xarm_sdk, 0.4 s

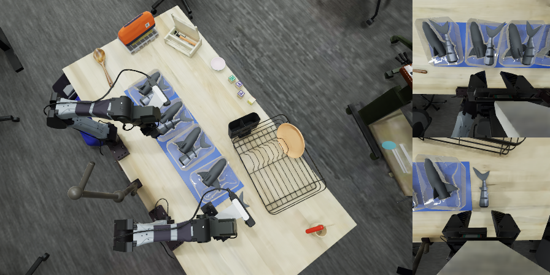R 217 -348 119, 31 -1 -95, 0 -100 2, 71. L 208 143 164, 28 1 -96, 0 -100 -1, 57. Camera 180 -306 1258, 16 24 -96, 82 -57 0
right.set_servo_cartesian([217.2, -348.4, 118.6, 179.0, -17.9, 0.6])
right.set_gripper_position(653)
left.set_servo_cartesian([207.9, 143.1, 164.0, -179.5, -16.4, -0.3])
left.set_gripper_position(519)

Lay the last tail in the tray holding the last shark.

right.set_servo_cartesian([218.3, -356.2, 107.0, 180.0, -19.6, 0.7])
right.set_gripper_position(660)
left.set_servo_cartesian([207.8, 143.2, 164.1, -179.4, -16.3, -0.2])
left.set_gripper_position(516)
